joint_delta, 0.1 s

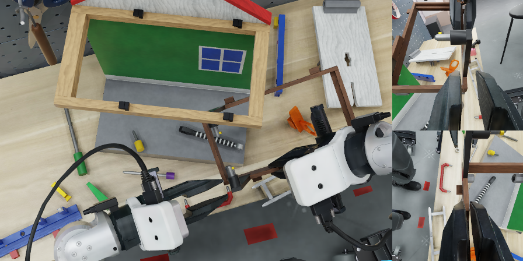R joints -23 -57 25 -27 0 15 52, 214 -70 149, 15 67 -73, 94 12 31, 5. L joints -17 27 -16 10 -7 -31 -59, 207 11 146, 16 -97 -18, -95 -10 -30, 15. Camera 116 59 791, 26 -6 -96, -24 -97 0

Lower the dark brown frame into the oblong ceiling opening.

R500500500500500500500495 L545529543459458535517499
